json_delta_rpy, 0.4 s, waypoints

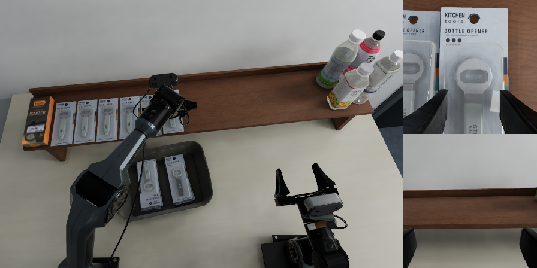R 190 -290 242, 100 6 0, 6 -100 -3, 100. L 456 42 183, 44 0 -90, 4 -100 2, 46. Camera -3 9 902, 45 -7 -89, -11 -99 2

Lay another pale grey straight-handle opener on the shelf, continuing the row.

{"right": {"position": {"x": 0.0, "y": -0.1, "z": 0.2}, "rotation": {"roll": -0.1, "pitch": 0.0, "yaw": 0.0}}, "left": {"position": {"x": 5.7, "y": -2.2, "z": 6.7}, "rotation": {"roll": -0.8, "pitch": -0.2, "yaw": -0.5}, "grip": 0.39}}
